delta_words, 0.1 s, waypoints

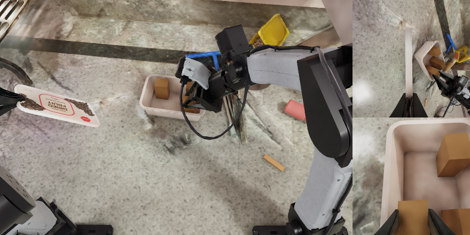R 11 657 452, -69 72 11, 18 2 98, 26. L -328 494 349, 45 75 49, 48 -67 57, 5. Camera 730, -3 85 52, 100 3 0

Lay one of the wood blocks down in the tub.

R left 11 up 14 away 3 tipnear 4 tipright 21 close 10 L up 1 near 1 tipaway 0 close 5
